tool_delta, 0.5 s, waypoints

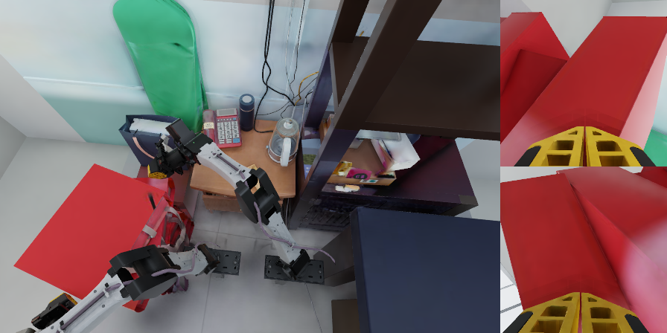R -313 773 383, -83 41 -38, 43 90 2, 0. L -457 746 9, -49 60 64, -38 -80 47, 0. Camera 986, 2 88 47, 100 -2 0

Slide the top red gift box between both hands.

R508486516507496497500 L501489509494497490500
